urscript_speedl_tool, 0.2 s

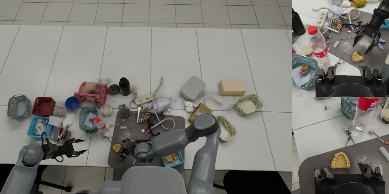R -172 1259 234, -52 82 23, 40 -1 91, 73. L -359 1114 215, 63 71 31, 44 0 -90, 59. Camera 1303, 0 90 43, 100 0 0

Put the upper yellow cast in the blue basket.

speedl(in_tool([0.000, -0.005, 0.075, 0.01, -0.01, 0.01]), a=5) # right
rq_move(47) # right
speedl(in_tool([0.000, 0.000, 0.000, 0.00, 0.00, 0.00]), a=5) # left
rq_move(84) # left
